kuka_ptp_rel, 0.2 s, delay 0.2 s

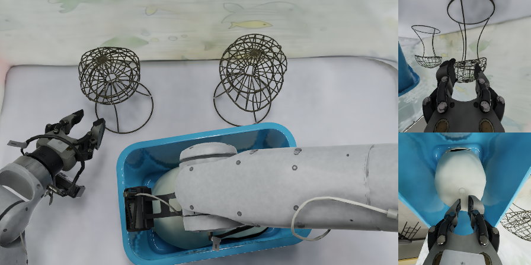R joints 30 -89 -39 -97 7 -6 47, 357 32 173, 12 9 -99, 99 9 13, 16. L joints 82 -74 -94 -95 -112 34 33, 513 239 149, 75 -47 -46, 52 85 -3, 40. Camera 239 29 919, 30 -1 -95, -2 -100 0

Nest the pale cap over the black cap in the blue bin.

R: PTP_REL {A1 -0.55, A2 -0.28, A3 -0.26, A4 0.38, A5 -0.28, A6 0.16, A7 -0.25}
R: GRIP(0.0)
L: GRIP(39.8)
